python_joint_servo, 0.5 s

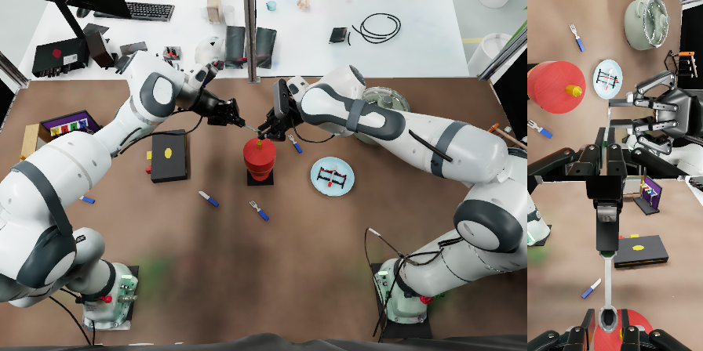R joints 31 -2 12 -121 53 139 -84, 418 -31 361, 0 70 -71, 100 0 0, 31. L joints 38 -19 -71 -116 -68 119 -3, 420 38 415, -3 -72 -69, 0 -69 72, 6. Camera -150 -28 1208, 44 -1 -90, -1 -100 0
right.servo_j([0.535, -0.041, 0.202, -2.114, 0.921, 2.423, -1.469])
right.gripper.move(0.031)
left.servo_j([0.672, -0.325, -1.242, -2.022, -1.186, 2.082, -0.044])
left.gripper.move(0.006)

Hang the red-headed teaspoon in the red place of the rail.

right.servo_j([0.472, -0.156, 0.150, -2.163, 0.723, 2.277, -1.582])
left.servo_j([0.621, -0.414, -1.055, -2.032, -1.165, 1.922, -0.050])
left.gripper.move(0.000)
